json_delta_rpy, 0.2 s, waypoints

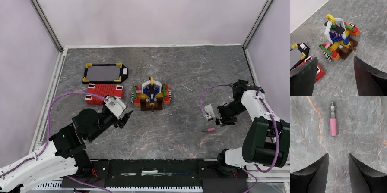R 204 -316 69, -5 39 -92, 99 17 2, 32. L 192 105 265, 74 -65 -17, -67 -69 -27, 59. Camera -172 6 956, 50 3 -86, 1 -100 -3

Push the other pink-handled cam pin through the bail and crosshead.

{"right": {"position": {"x": -6.0, "y": 1.9, "z": -0.4}, "rotation": {"roll": 0.6, "pitch": 1.6, "yaw": 0.0}}, "left": {"grip": 0.71}}
